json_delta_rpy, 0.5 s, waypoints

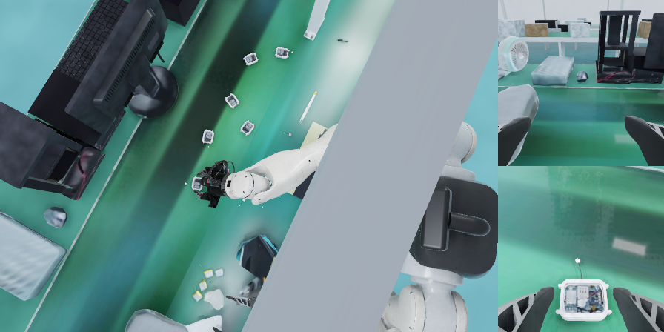R 607 -55 27, 71 -1 -70, -1 -100 1, 55. L 459 299 255, 92 -28 -26, -29 -96 0, 82. Camera 427 61 1336, 2 -15 -99, -99 -13 0

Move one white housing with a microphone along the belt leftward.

{"right": {"position": {"x": -8.1, "y": -21.8, "z": 36.5}, "rotation": {"roll": 0.3, "pitch": -0.2, "yaw": 0.5}, "grip": 0.82}}
